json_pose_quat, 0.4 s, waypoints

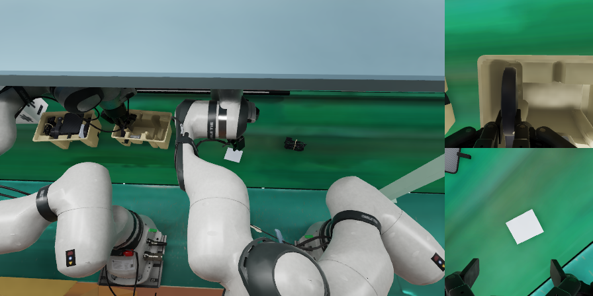R 329 20 136, 0 0 -100, -71 -71 -1, 89. L 413 446 90, 0 12 -99, -7 -99 -12, 17. Camera -106 -1 931, 46 4 -89, 4 -100 -3
{"right": {"position": [0.329, 0.020, 0.136], "rotation": [0.003, -0.924, 0.383, -0.002], "gripper": 0.089}, "left": {"position": [0.413, 0.446, 0.090], "rotation": [0.060, -0.998, 0.033, 0.000], "gripper": 0.017}}

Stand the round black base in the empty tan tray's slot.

{"right": {"gripper": 0.088}, "left": {"position": [0.414, 0.445, 0.090], "rotation": [0.060, -0.998, 0.033, -0.002], "gripper": 0.003}}
